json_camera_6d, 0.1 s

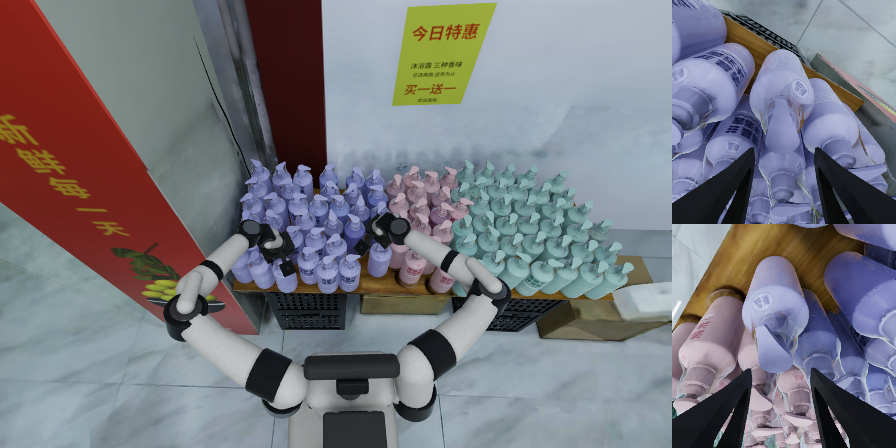R 164 53 1233, 16 38 91, -66 -65 38, 47. L -194 109 1199, -5 46 88, -88 39 -26, 48. Camera 1308, 0 -53 -85
{"right": {"position": [0.164, 0.053, 1.233], "rotation": [-0.738, 0.660, -0.144, -0.656, -0.650, 0.383], "gripper": 0.047}, "left": {"position": [-0.194, 0.109, 1.199], "rotation": [0.469, 0.793, -0.390, -0.882, 0.395, -0.258], "gripper": 0.048}}

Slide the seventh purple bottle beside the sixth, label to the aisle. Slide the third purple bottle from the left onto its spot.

{"right": {"position": [0.166, 0.072, 1.260], "rotation": [-0.738, 0.658, -0.152, -0.656, -0.644, 0.394], "gripper": 0.049}, "left": {"position": [-0.192, 0.127, 1.226], "rotation": [0.468, 0.790, -0.397, -0.883, 0.395, -0.253], "gripper": 0.049}}
